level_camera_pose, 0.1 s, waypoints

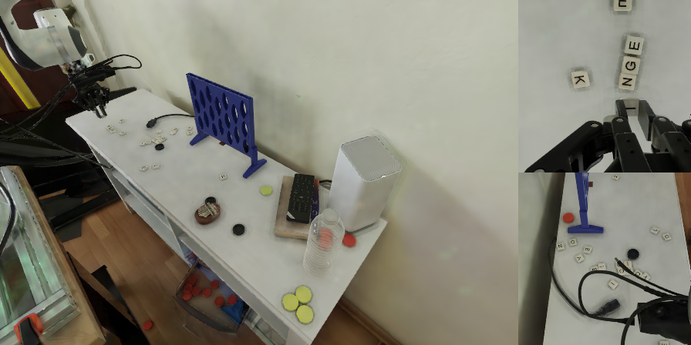R -623 514 877, 0 100 0, -60 0 -80, 17. Camera 569, -2 69 72, 100 3 0
R344628469500600500440500420017

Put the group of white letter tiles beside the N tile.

R343634470500600500429500429000
